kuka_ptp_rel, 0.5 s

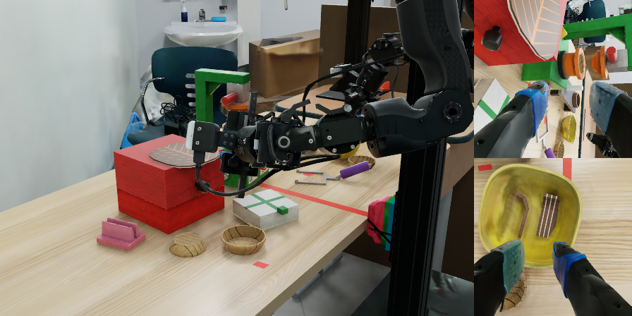R joints -3 37 -1 84 37 2 -57, 282 -299 96, 41 -1 -91, -3 -100 -1, 18. L joints 18 -9 -41 89 -88 -18 67, 258 235 183, 83 -47 -29, 11 -37 92, 29. Camera -266 912 470, 56 -75 -34, -80 -60 -1

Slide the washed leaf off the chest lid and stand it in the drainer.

R: GRIP(18.0)
L: PTP_REL {A1 -11.88, A2 4.77, A3 -9.17, A4 -19.84, A5 -0.79, A6 -7.89, A7 8.06}
L: GRIP(30.4)
